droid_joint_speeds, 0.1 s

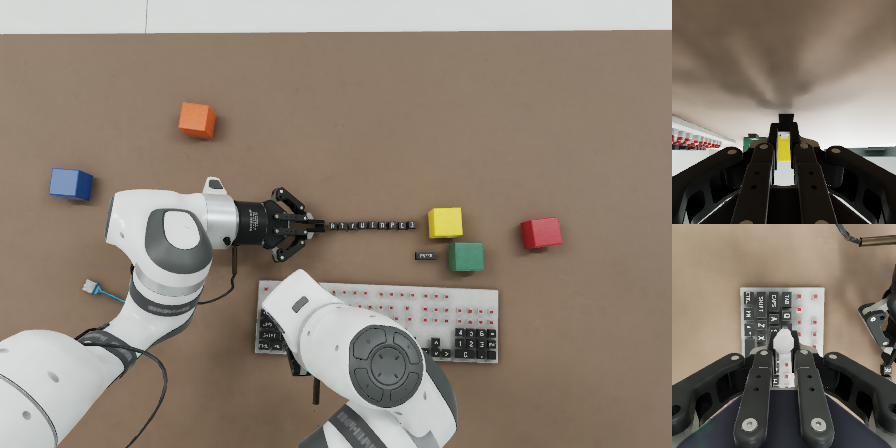R joints 24 5 24 -123 16 143 -50, 383 80 130, 1 34 -94, 100 -5 -1, 15. L joints -9 24 -17 -118 -76 134 -49, 545 43 27, 1 -83 -56, 100 1 1, 13. Camera 457 4 867, 11 0 -99, -1 -100 0

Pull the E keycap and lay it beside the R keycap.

[0.00, 0.00, 0.00, -0.01, 0.00, 0.00, 0.00, 1.00, 0.00, 0.02, 0.00, 0.01, -0.02, 0.00, 0.01, 1.00]
